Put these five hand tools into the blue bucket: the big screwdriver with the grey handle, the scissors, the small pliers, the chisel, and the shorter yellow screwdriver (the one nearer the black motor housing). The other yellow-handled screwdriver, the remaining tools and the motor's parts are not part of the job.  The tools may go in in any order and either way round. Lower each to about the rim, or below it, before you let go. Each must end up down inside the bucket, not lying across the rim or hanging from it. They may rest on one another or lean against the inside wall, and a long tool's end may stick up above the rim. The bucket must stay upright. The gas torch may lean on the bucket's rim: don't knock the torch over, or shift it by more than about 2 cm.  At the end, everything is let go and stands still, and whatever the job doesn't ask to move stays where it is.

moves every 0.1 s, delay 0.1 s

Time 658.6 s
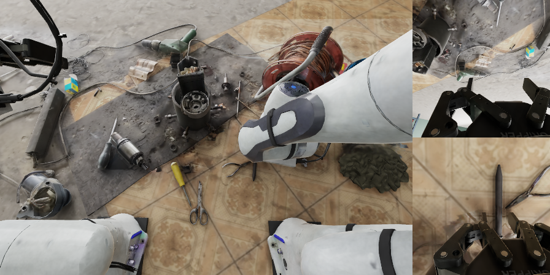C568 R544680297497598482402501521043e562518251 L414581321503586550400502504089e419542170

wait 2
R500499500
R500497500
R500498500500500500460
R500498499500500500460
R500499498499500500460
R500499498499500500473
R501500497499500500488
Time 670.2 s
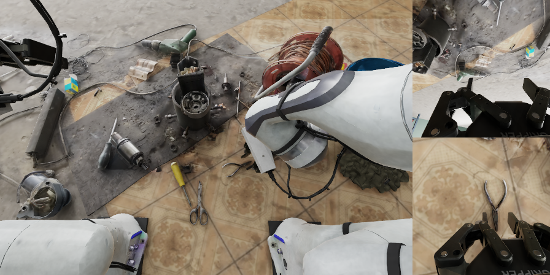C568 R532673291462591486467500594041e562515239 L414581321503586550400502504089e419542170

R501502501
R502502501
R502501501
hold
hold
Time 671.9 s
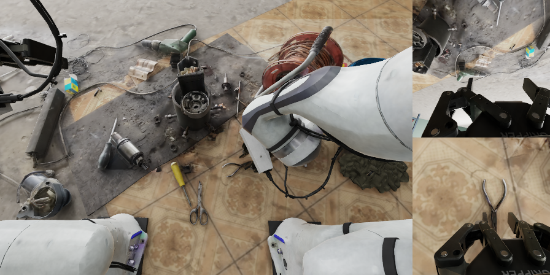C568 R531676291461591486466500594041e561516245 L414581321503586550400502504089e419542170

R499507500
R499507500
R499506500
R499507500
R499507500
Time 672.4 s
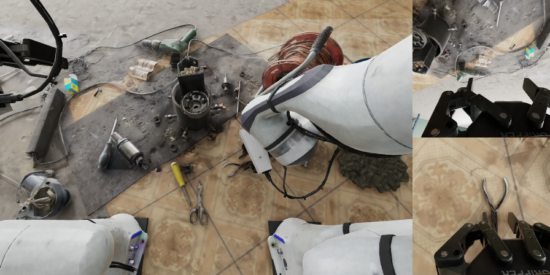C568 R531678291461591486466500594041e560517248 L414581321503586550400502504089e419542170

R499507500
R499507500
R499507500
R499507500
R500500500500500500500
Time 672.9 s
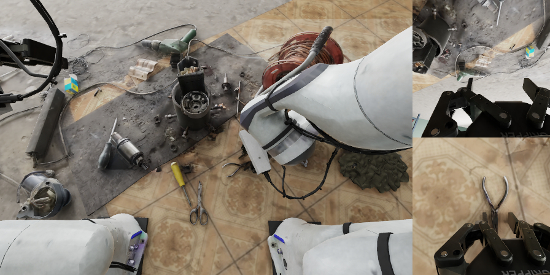C568 R531680292461591486466500594041e559518250 L414581321503586550400502504089e419542170

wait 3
R500499500
R500497500
R500497500500500500460
R500497500500500500460
R500497500500500500460
R502499496499500500475
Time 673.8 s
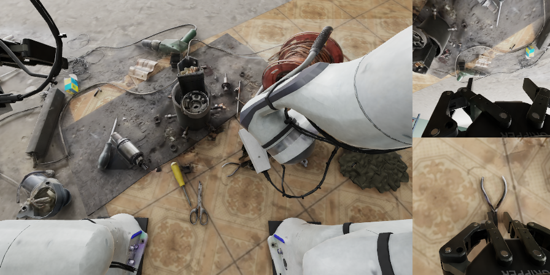C568 R530679293460591487466499594011e559518250 L414581321503586550400502504089e419542170

R502499495499500500489
R502499495499500500489
R502499496499500500489
R502499496
R502499496
R502499496
R502499496
R506485497
R510470499
R527449506
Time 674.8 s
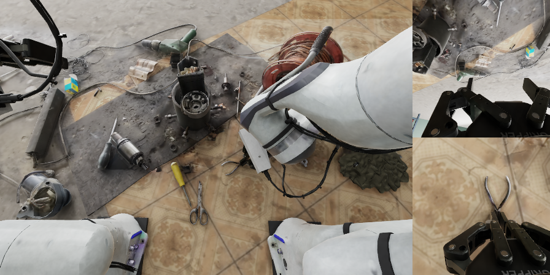C568 R532679291462591483465502594010e561517245 L414581321503586550400502504089e419542170

R539429515503501501490
R553418523505502501490
R563415526507502500490
R568419528508501498490
R570426529508500496490
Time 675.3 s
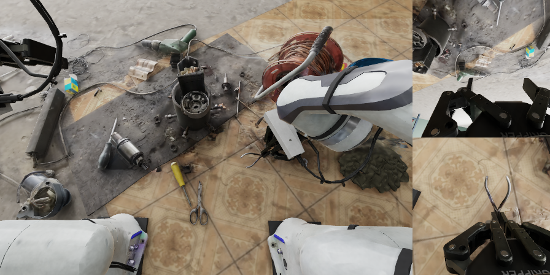C568 R552656296463591483464503593010e567514224 L414581321503586550400502504089e419542170

R571431534508499495490
R572434538507499494490
R574437542507498493490
R576438544506497493490
R577440546506495492490
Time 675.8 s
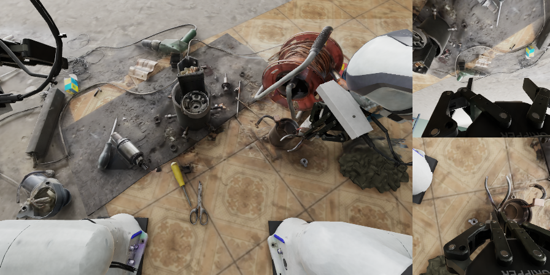C568 R580635304472595489465501594010e566516210 L414581321503586550400502504089e419542170

R578442548506494492490
R579446553506494492490
R580451557505494492490
R581458564504494492490
R582464569503493492490
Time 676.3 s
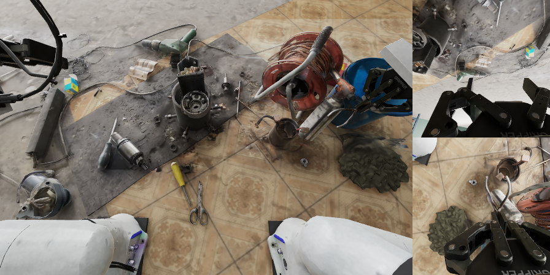C568 R609615316484599496462498592010e569515216 L414581321503586550400502504089e419542170

R581477574502493492490
R581487578502493493490
R574507575501494493490
R569522572501494493490
R556542563502494494490
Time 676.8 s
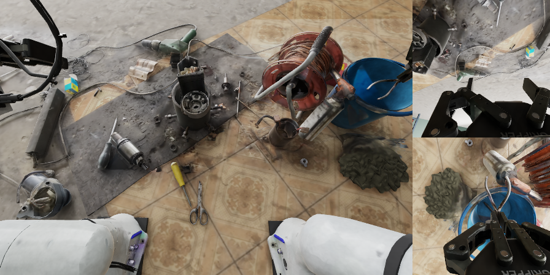C568 R636611334493600497458500591010e577516236 L414581321503586550400502504089e419542170

R544555555502494494490
R530570544503495495490
R520578536504495496490
R512574529504496497490
R506567524504496499490
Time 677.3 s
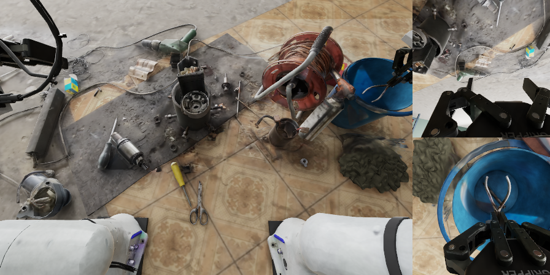C568 R648637343500600496456504590010e585521255 L414581321503586550400502504089e419542170

R501548521504497500490
R499532521505497501490
R499515521506498501490
R498504521506498501490
R498499520506498500490
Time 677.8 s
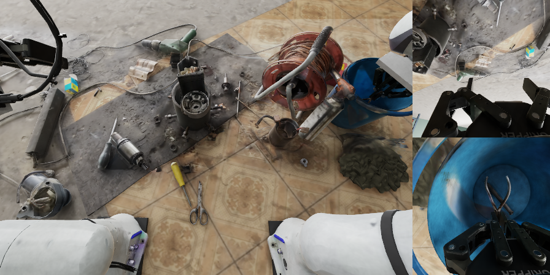C568 R649652343500600495455505589010e588526264 L414581321503586550400502504089e419542170

R497498520505497500490
R497498520505497501490
R497498519505497501490
R497498517504498501490
R499499513503499500490
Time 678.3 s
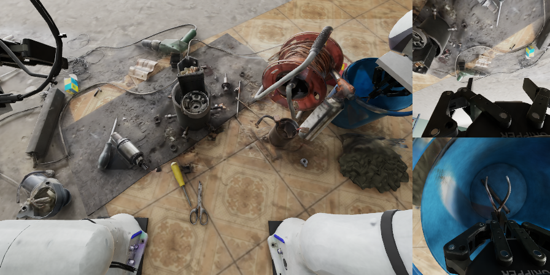C568 R649651346500600498454501589010e588526264 L414581321503586550400502504089e419542170

R500500509
R501501505
R501502503
R501502502
hold
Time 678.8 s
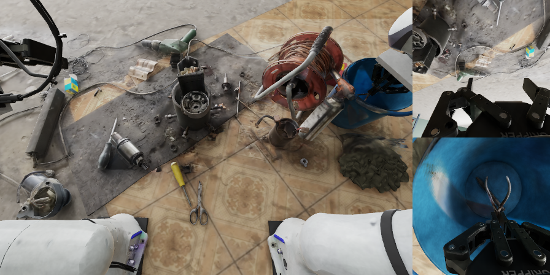C568 R649651348500600500453500588010e588526264 L414581321503586550400502504089e419542170

hold
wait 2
R500499498
R500499498
R500499498
R500499498
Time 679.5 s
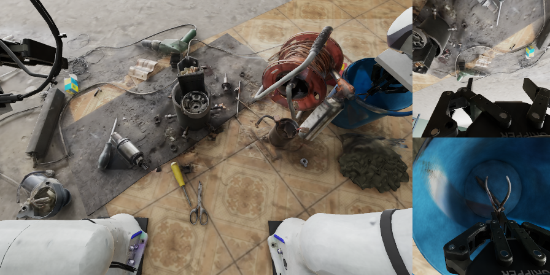C568 R649651349500600500453500588010e588526265 L414581321503586550400502504089e419542170

hold
hold
hold
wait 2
R499499499500500500531
R499499499500500500531
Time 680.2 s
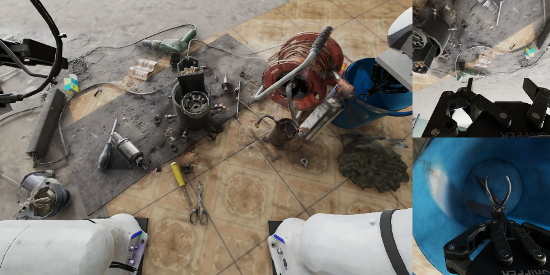C568 R649651349500600500453500588010e588526265 L414581321503586550400502504089e419542170

R499499499500500500531
R499499499500500500521
R499499499500500500508
hold
hold
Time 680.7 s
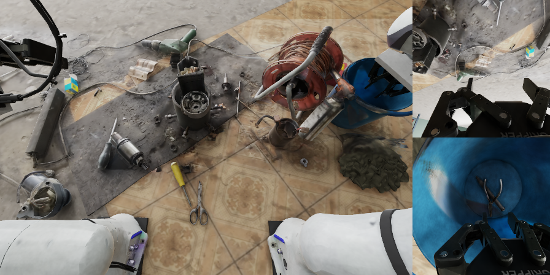C568 R649651349500600500453500588042e588526265 L414581321503586550400502504089e419542170

hold
hold
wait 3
R497485496
R495470493
R483449479
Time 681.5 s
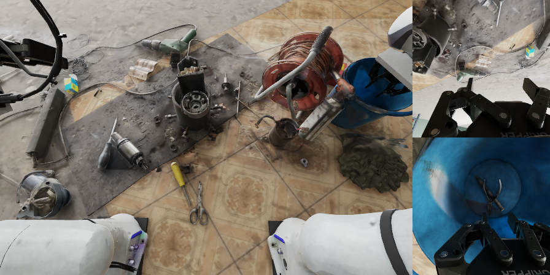C568 R649649349500600500453500588042e586525261 L414581321503586550400502504089e419542170

R473433465
R459429448498498499500
R450432435497495499500
R440444427496492498500
R436455424495490498500
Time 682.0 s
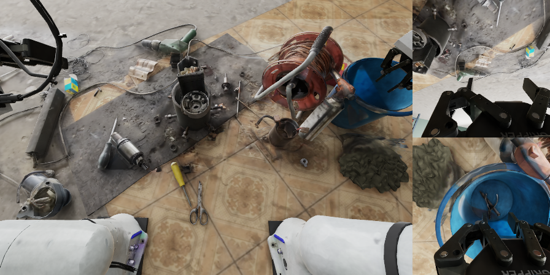C568 R635625335497600499449500586042e578517241 L414581321503586550400502504089e419542170

R430471425494488497500
R427482428494486497500
R425497433493484497500
R425507437493483497500
R426518442492481497509
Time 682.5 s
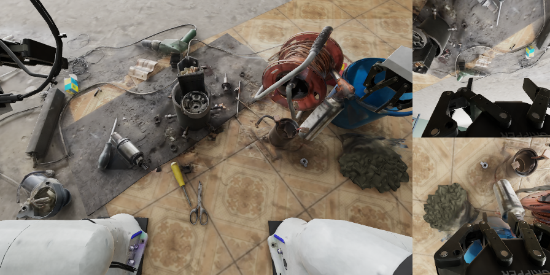C568 R604619311495599490434504575042e569516211 L414581321503586550400502504089e419542170

R427525446492480497509
R427529450493479498520
R427531452493479499512
R425530453493480501522
R425529452493480502512
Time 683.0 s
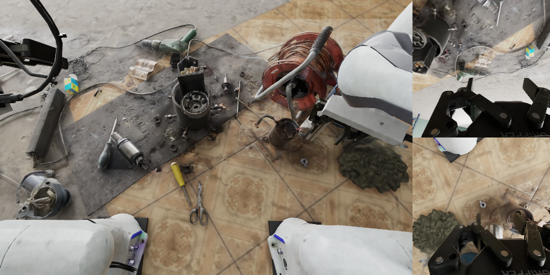C568 R573632293498598478416510553062e567519197 L414581321503586550400502504089e419542170

R425528453493480503520
R425528453494480504510
R425529455494481504513
R425531457495481505500
R425534460496483505500
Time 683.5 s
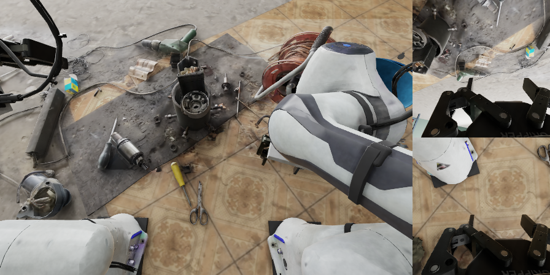C568 R543643273497594467404507528086e572520196 L414581321503586550400502504089e419542170

R424538461495484504500
R423541462494485503500
R421544462493486503500
R419548462493489502500
R415550462494491501500
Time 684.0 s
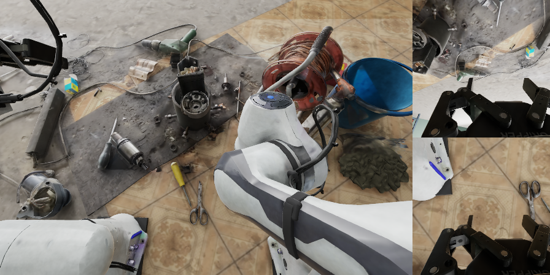C568 R516656257497593464400500510086e570517209 L414581321503586550400502504089e419542170

R419551465494494500500
R424551467495497499500
R439547475495500499500
R453542483496501499500
R468529491496502500500
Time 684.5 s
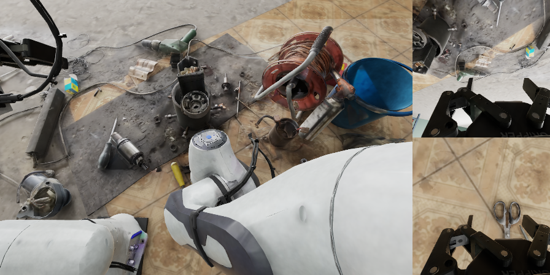C568 R494672246499592462400501503086e553516231 L414581321503586550400502504089e419542170

R477517496497502500500
R483508498
R485503499
R487501500
R488501500
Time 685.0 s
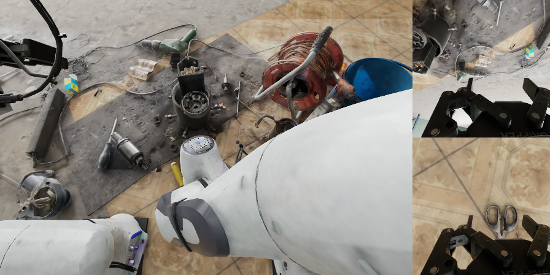C568 R491676246500592460400501504086e546518239 L414581321503586550400502504089e419542170

R489502499
R492503499
R496504499
R499503500
R501502501
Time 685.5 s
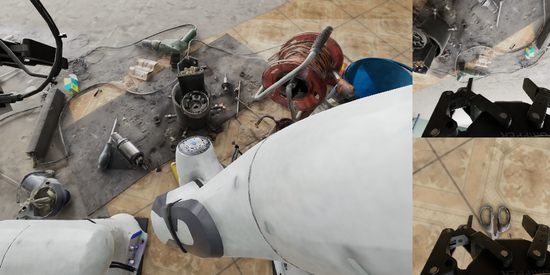C568 R488676245499591460400501504086e545518240 L414581321503586550400502504089e419542170

hold
R501499502
R501498501
hold
hold
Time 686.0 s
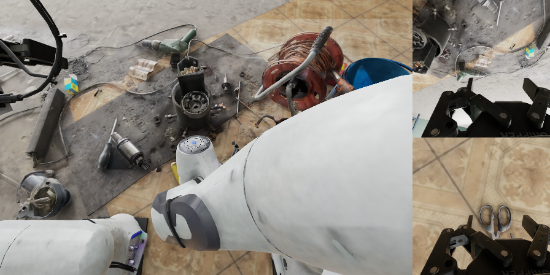C568 R488677245499591459400501505086e544519241 L414581321503586550400502504089e419542170

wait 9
R500501499
R499503497
R498504497
R498507496
R499510496
R499513496
R500516496
R500517496
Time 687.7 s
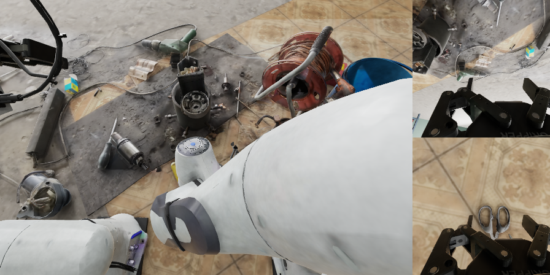C568 R488677245498592460400500504086e544519241 L414581321503586550400502504089e419542170

R500517496
R500517496
R499516496
R498516496
R498515496
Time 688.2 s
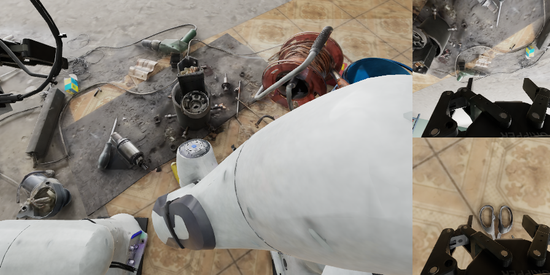C568 R489679245499592460400500504086e542520243 L414581321503586550400502504089e419542170

R497515496
R497515496
R496515496
R500500500500500500500
R500500500
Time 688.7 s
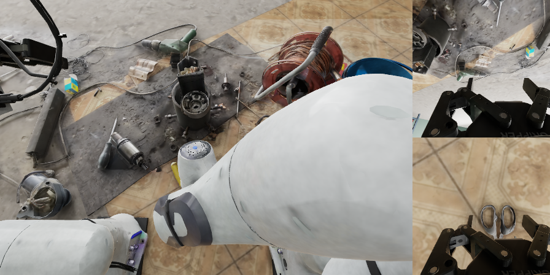C568 R489681245499592460400501504086e541520244 L414581321503586550400502504089e419542170

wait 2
R500497500
R500495500
R500494500500500500492
R501494499500500500492
R502494498499500499483
R502495497499500499491
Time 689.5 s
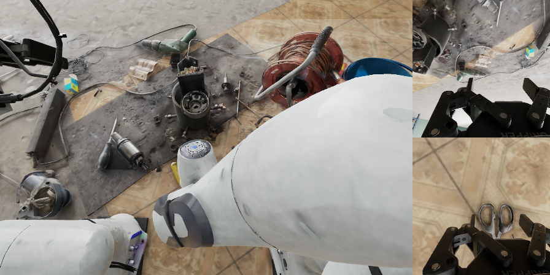C568 R488680246498592461400500504078e542520243 L414581321503586550400502504089e419542170

R503496497499500499460
R503497498499500499460
R503498498499500499460
R504499497499500499460
R504499497499500499460
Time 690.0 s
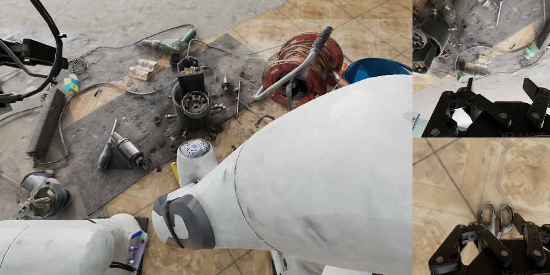C568 R488679245498592461400500504060e543520242 L414581321503586550400502504089e419542170

R503499498500500499460
R503499499
R502499500
R502499500
hold
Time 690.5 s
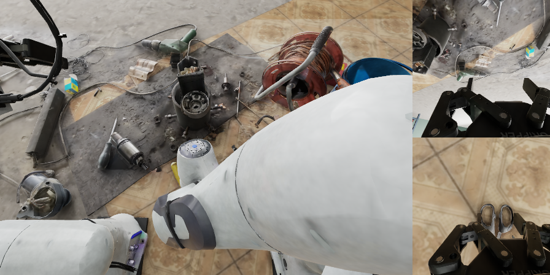C568 R489679245499592460400500504060e543519242 L414581321503586550400502504089e419542170

R507489504
R514478508
R531464520
R547452532
R563446542
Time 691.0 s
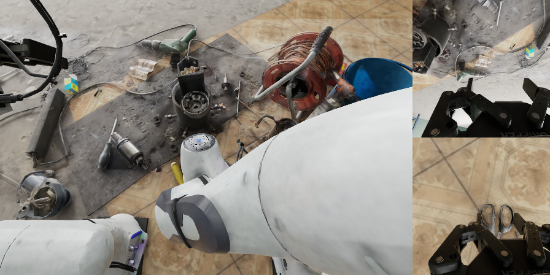C568 R494672248499591458400501505060e551517234 L414581321503586550400502504089e419542170

R572443548502499501490
R576445549501499501490
R576448549
R575451549500499501490
R574454550499499501490
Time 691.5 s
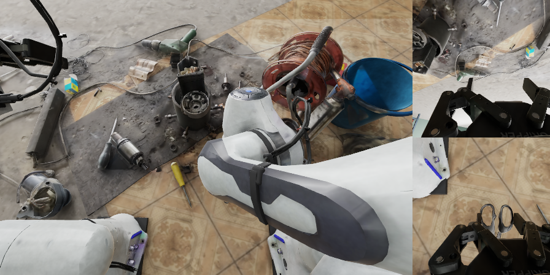C568 R521651263499590457400501505060e569515214 L414581321503586550400502504089e419542170

R573455551
R572454553498499501490
R571454555497499501490
R572453557496499500490
R573454558496499500490
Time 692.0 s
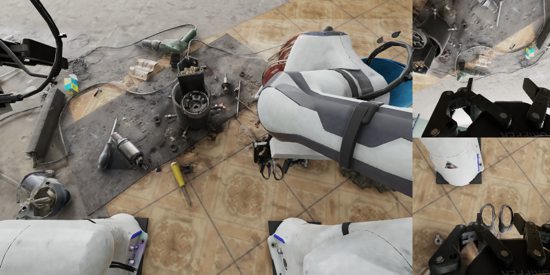C568 R548634278498589455400500505060e573517206 L414581321503586550400502504089e419542170

R574456559495499499490
R576458560494499499490
R577461562492498499490
R580465565491498498490
R582469567491498498490
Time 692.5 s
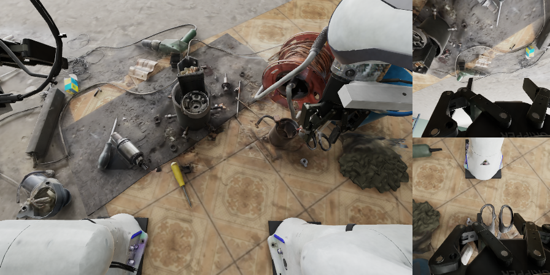C568 R574615292496588453400498505060e573516213 L414581321503586550400502504089e419542170

R585477569491498498490
R588484569491498498490
R592494569491498498490
R594501569491498498490
R596512568491498497490
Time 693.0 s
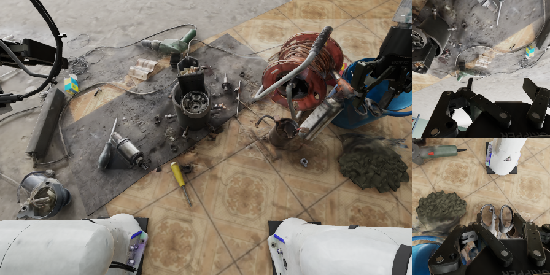C568 R603605310495586449400498505060e575516236 L414581321503586550400502504089e419542170

R596521567491498497490
R591537562492498497490
R586550558492498498490
R572567549493497498490
R560579543495497498490
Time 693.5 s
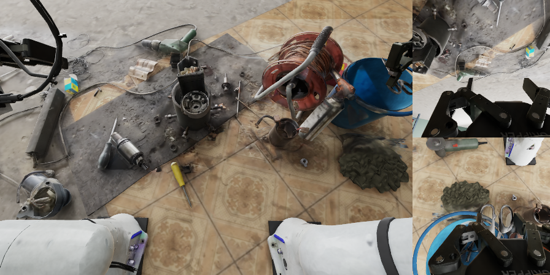C568 R632613325496583444400499506060e580524262 L414581321503586550400502504089e419542170

R542582535497497499490
R529579528498498500490
R518564522
R512551518
R509535516
